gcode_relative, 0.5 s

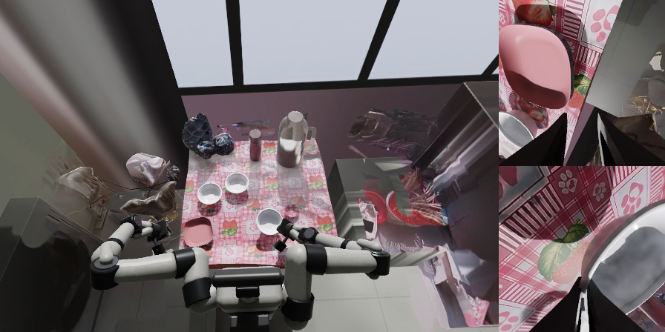R 346 -149 67, 44 40 -81, 37 74 56, 4. L 301 388 129, 15 -35 -92, -26 89 -38, 28. Camera -146 -22 1347, 56 1 -83, -1 -100 -3

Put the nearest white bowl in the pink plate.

T1 G91 G1 X-4.6 Y49.5 Z11.9 A-0.6 B1.0 C0.1 S3.9
T2 G91 G1 X0.0 Y0.0 Z0.0 A0.0 B0.0 C0.0 S28.9
